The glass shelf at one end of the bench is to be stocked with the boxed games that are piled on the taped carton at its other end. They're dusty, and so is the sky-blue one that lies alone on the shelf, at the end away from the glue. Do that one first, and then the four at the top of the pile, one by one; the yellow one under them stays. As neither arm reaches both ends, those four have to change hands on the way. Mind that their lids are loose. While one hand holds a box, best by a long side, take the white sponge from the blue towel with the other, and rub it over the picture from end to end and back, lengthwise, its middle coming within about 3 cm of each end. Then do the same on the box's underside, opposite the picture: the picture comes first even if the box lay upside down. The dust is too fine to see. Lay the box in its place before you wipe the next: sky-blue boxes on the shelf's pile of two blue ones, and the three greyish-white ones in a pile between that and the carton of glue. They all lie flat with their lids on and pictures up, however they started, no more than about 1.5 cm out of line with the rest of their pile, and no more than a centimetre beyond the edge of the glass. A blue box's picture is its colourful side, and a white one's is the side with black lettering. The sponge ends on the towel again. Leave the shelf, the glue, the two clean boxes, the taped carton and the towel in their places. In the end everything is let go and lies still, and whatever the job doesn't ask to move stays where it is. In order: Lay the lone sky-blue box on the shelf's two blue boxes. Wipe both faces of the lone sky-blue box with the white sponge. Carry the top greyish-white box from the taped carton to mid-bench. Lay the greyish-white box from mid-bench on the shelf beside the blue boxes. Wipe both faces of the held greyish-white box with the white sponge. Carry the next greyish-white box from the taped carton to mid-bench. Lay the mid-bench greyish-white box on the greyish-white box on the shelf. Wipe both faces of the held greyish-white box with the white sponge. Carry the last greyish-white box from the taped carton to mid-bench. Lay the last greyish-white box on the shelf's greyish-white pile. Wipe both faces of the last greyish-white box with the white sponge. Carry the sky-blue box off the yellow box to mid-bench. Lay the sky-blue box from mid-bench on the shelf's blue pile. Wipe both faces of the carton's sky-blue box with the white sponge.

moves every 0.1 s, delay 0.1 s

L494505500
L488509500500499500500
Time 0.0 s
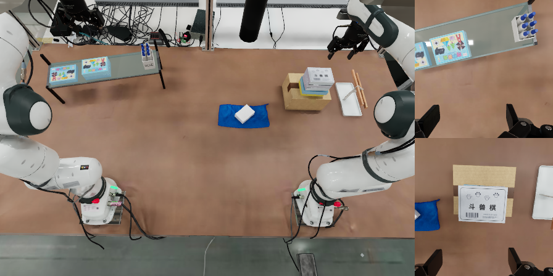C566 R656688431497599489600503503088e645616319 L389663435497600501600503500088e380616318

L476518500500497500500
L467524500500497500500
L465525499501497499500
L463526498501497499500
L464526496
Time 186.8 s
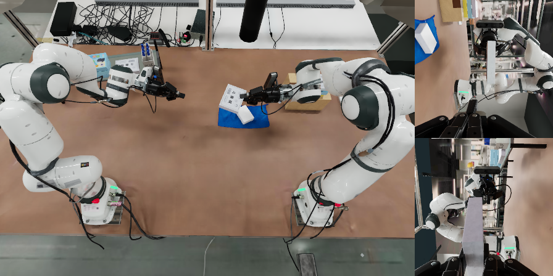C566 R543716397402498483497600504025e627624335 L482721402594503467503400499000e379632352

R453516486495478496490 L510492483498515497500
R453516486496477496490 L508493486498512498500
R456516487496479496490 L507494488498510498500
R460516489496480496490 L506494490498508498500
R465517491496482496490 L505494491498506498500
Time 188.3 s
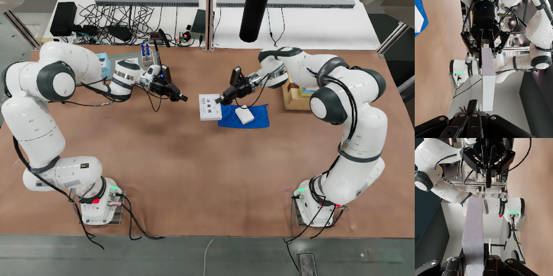C566 R518715390417498445496600503025e613636347 L485719397588501453501400499000e380635355

R491517495496495495490
R493516495496496495490 L498500501
R494516495496496495490 L498500500
R494516495496496496490
R494516495496496496490
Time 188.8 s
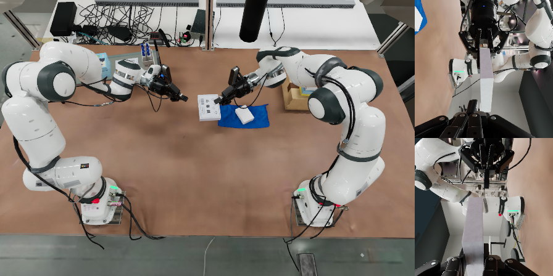C566 R517715390417498444496600503025e612637348 L485719397588501452500400500000e380635355

R494516495496496496490
R494516495496496496490
R494516495496496496490
R494514496497496496490
R496511498498497497490
R498506500
hold
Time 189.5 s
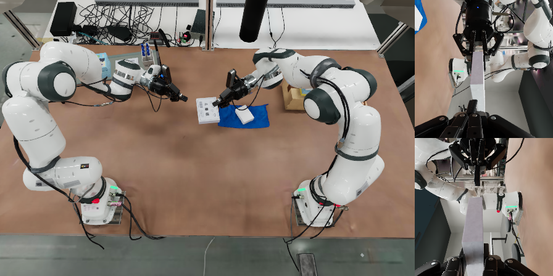C566 R515719388419499441499600500025e610640349 L484719397588500452500400500000e380635355

R502499501
R502498501
R502498500
R502498500
R502499500
R502499500
R502499500
R502499500
R502499500
R502499500 L502500499500500500540
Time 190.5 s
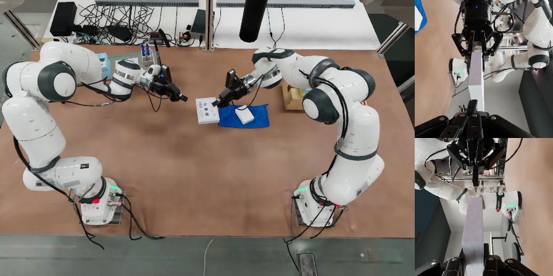C566 R515720389420499441499600499025e610640350 L484719397588500452500400500000e380635355

R502499500 L504500498500500500540
R501499499 L509501494500500500540
R500498499 L513501491500500500540
R500498498 L518501489500499500540
R500498498 L522502488500498500529
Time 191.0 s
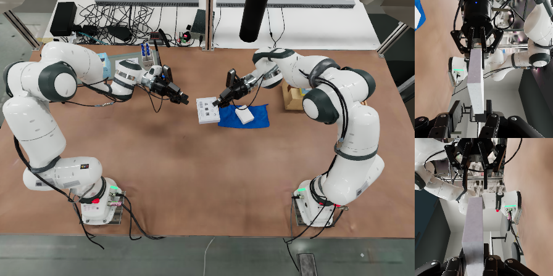C566 R515720389420499441500600499025e610640350 L486719395587500451500400500045e381635355

R500498499 L526502487500497500517
R500498499 L527502488500496500500
R500498499 L523501491499495500500
R500498499 L521501494499495499500
R500498499 L518501496500494499500
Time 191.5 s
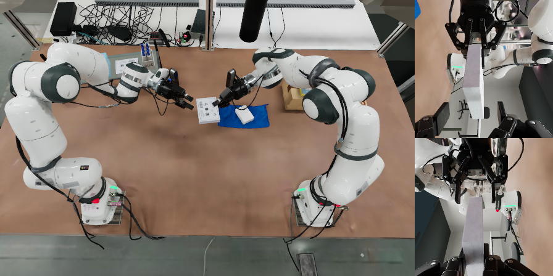C566 R515720389420499441500600499025e610640350 L493719390585501448501400500067e384635355

R500498499 L516501497500494499500
R500498499 L515502497500494500500
L514502497500495500500
L511502499500495500500
L512501499500495499500
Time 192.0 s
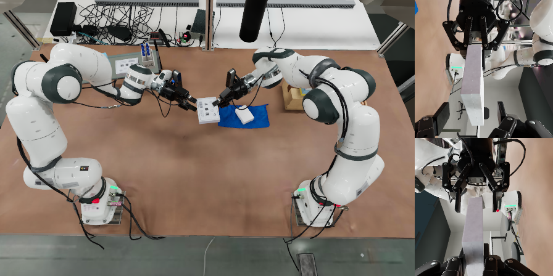C566 R515719389420499441500600499025e610640350 L497719387585501448501400500067e386635355

L512501499500494499500
L512501500500494499500
L510502500500494499500
L508502501501495499500
L506502502501495499500
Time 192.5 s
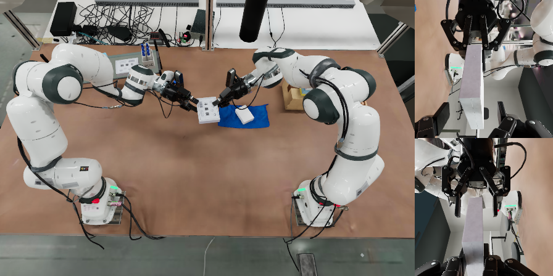C566 R515719389420500440500600500025e610640350 L499719386586500448501400501067e386635355

L506502502501495499500
L506502502501495499500
L506502502501495499500
L505502501501495499500
L502501500501497499500
hold
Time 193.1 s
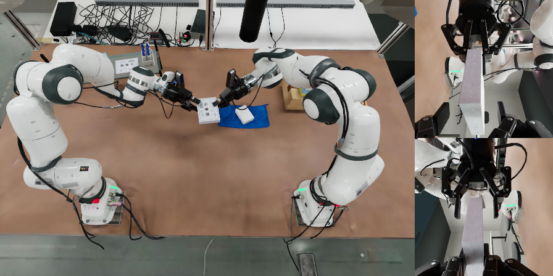C566 R515719388420499441500600499025e610640350 L501720387587500451500400500067e387635355

L498499501
L498498502
L498498502
L498498502
L498498502
L498498501
L498498501
L498499500
L499499500
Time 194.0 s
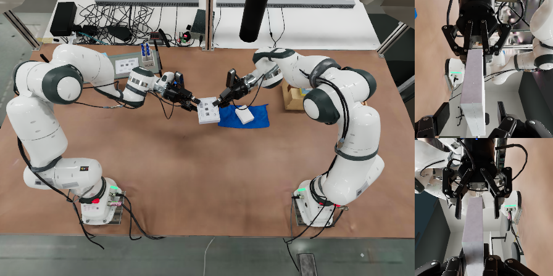C566 R515719388419500441500600499025e610640349 L501720387588500452500400500067e387635355

hold
L499499499500499500460
L499499499500499500460
L499499499500500501460
L499499499500500501460
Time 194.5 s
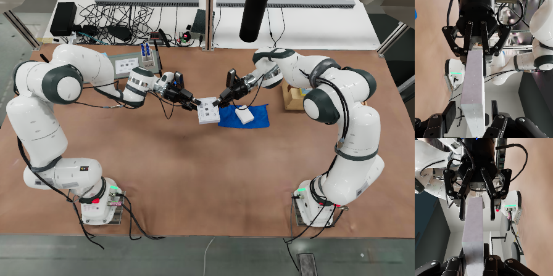C566 R515719388420500441500600499025e610640349 L501720387588500452500400500044e386635355

L499498499500500501464
L499498499500500501472
L499498499500500501475
L499498499500500501475
L499498499500500501475
L499498499
L499498499
L499498499
L499499499
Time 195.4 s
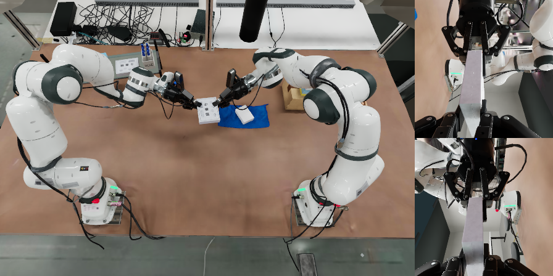C566 R515719388419500441500600500025e610640349 L501720387588500452500400500025e386635354

hold
hold
hold
hold
R500501500499500500540
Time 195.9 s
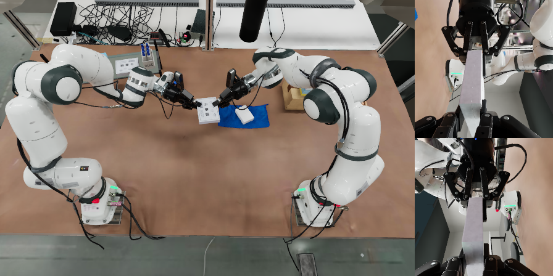C566 R515719388420500441500600500025e610640349 L501719387588500453500400499025e386634354

R500501500499500500540
R500501500499500500540
R500501501499500500540
R500501501499500500540
R500501501500500500529
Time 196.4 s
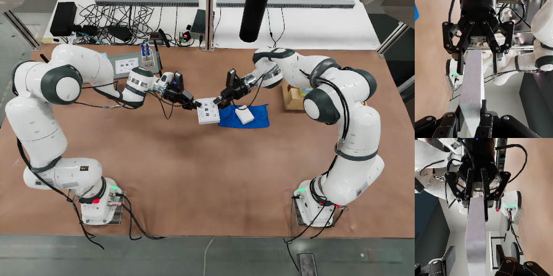C566 R515719388420500441500600500065e610640349 L501720387588501453501400500025e386634354

R500501501500500500516
hold
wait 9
R506501505
R511501509
R523502518500501499500
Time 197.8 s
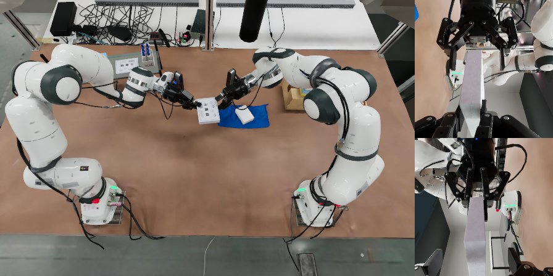C566 R516719389419500441500600500088e611640349 L501720387588501453501400500025e386634354

R534502524501500498500
R534503522
R538506522504499493500
R538510521507498488500
R529509514506498488500
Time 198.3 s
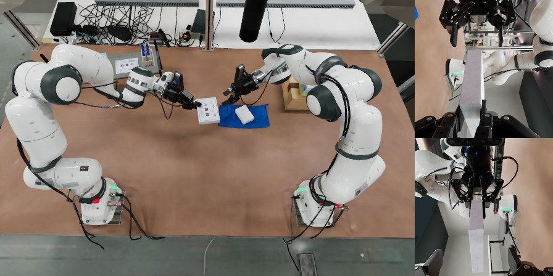C566 R526720397418503443502600501088e614639351 L501719387588501452501400500025e386634354

R527508512509499484500
R526509511511500480500
R528511510513501476500 L500500500500498499490
R529509509514501474500 L500500499500495499490
R530509506515502474500 L500500497500488499490
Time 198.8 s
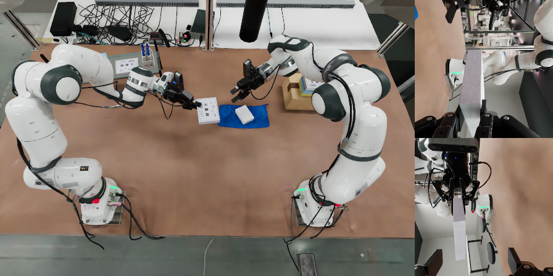C566 R537725403420525445522597513088e617636348 L501719387588500453501400500025e386633353

R530510504515502474500 L499501495500482500490
R531511503514503474500 L497503490502478501490
R531512503514503475500 L496504486503476503490
R531513504514503475500 L494505485503475504490
R530514504514503475500 L493506485503474505490
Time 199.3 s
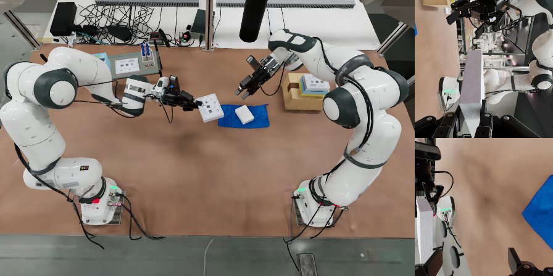C566 R547730407432558455550582529088e619628339 L502718388596495473496400504025e386629347

R529516504515503475500 L492506485503475505490
R527517504515503476500 L491507486503476505490
R525519504515503476500 L491507488503481505490
R524520504515503476500 L492507490503486506490
R522523503515503476500 L494506493503491505490
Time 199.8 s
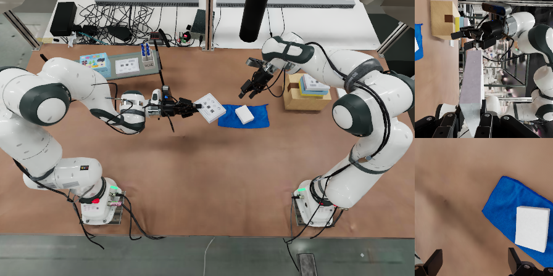C566 R557739411455585471575553540088e621623330 L501718384600497504497400503025e389621333

R520525503515503477500 L496505495503495504490
R516529502515503477500 L498505496503497504490
R513529502515503479500 L499505496503498504490
R509521502512502484500 L499505497503498503490
R507518503510501487500 L500505496503499503490
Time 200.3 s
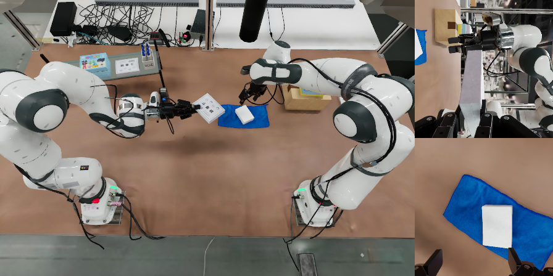C566 R562749411478597485586526543088e619622327 L500718384600498507497400503025e389619329

R506516505508501488500 L500505496503499503490
R506515507508501489500 L500505496503499503490
R504515507507501490500 L500505496503499503490
R503513507507501491500 L500505496502499503490
R503510507506501493500 L500505496502499503490
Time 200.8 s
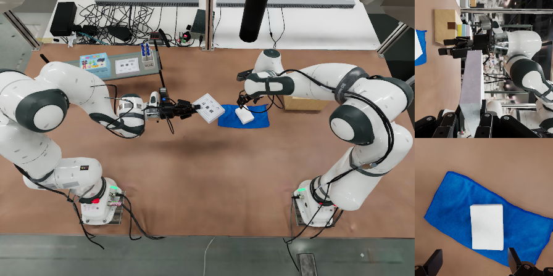C566 R563755411491599493589512543088e616623326 L500718384600498507497400502025e389619329

R502509507506500494500 L500505496502499503490
R502508507506500494500 L500505496502499503490
R502508507506500493500 L500505496502499503490
R502507506505500494500 L500504496502499503490
R501504506504500496500 L500503496502499502490
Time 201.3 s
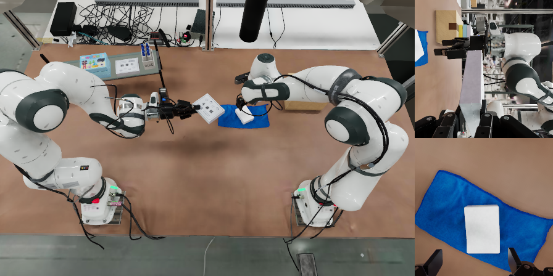C566 R564759411497600496590505543088e613624326 L500719384600499507499400502024e389619329

R501502507504500497500 L500501497
R502500508504500498500 L500500498
R501499508504500498500
R501499507503500498500
R501499506503500498500
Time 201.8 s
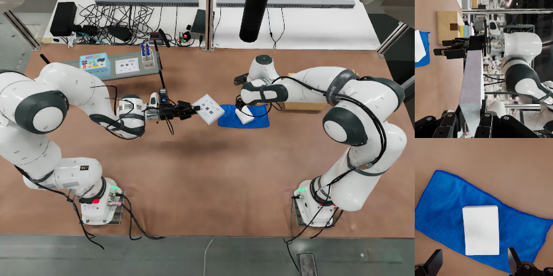C566 R564760411498600497590503543088e612624327 L500719383600500508500400501024e390619328

R501499506503500498500
R501499506503500498500
R501499506503500498500
R501499506503500498500
R500499505503500498500
R499500503
